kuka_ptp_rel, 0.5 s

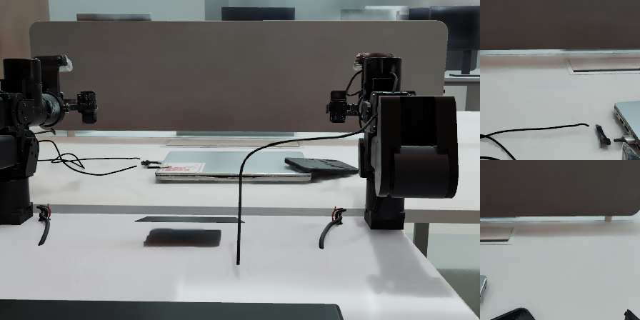R joints -5 3 2 1 -1 1, 249 -321 160, 100 -7 -7, -7 -100 0, 88. L joints -3 3 0 1 6 -3, 248 273 154, 98 -16 -8, -16 -99 7, 88. Camera -886 -97 292, 98 3 -21, 3 -100 0

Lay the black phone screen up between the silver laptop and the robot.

R: PTP_REL {A1 -20.99, A2 21.11, A3 1.43, A4 14.16, A5 -37.24, A6 -12.01}
L: PTP_REL {A1 9.31, A2 19.62, A3 2.97, A4 6.41, A5 24.46, A6 10.70}
L: GRIP(71.6)
